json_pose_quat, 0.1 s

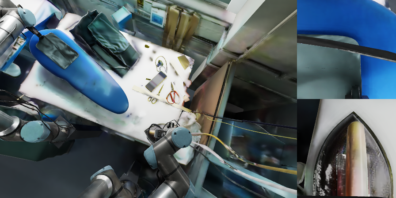R 439 -286 147, -2 5 -100, 88 47 0, 44. L 426 790 171, 0 0 -100, 0 100 0, 9. Camera 385 -192 984, 18 15 -97, 62 -79 0
{"right": {"position": [0.439, -0.286, 0.147], "rotation": [0.023, -0.515, -0.857, -0.014], "gripper": 0.044}, "left": {"position": [0.426, 0.790, 0.171], "rotation": [0.001, 0.001, 1.000, 0.000], "gripper": 0.009}}

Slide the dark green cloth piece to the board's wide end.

{"right": {"position": [0.439, -0.285, 0.147], "gripper": 0.043}, "left": {"position": [0.425, 0.790, 0.169], "rotation": [0.000, 0.002, 1.000, 0.000], "gripper": 0.000}}
